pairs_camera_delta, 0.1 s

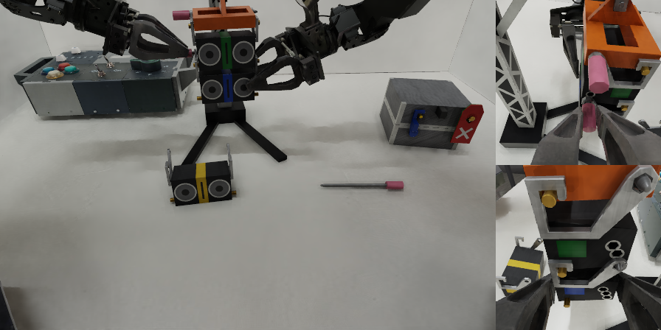R 4 -142 486, -91 40 9, -19 -60 78, 54. L -106 -178 462, 90 21 37, 17 62 -77, 11. Camera 315, -2 -79 -61

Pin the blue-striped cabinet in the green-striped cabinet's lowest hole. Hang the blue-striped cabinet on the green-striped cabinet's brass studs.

R: position x=-1 y=+0 z=+0 rotation rx=-0.2 ry=+0.0 rz=-0.1 grip=-41 | L: position x=+3 y=+0 z=-1 rotation rx=+0.0 ry=+0.8 rz=+0.0 grip=-11
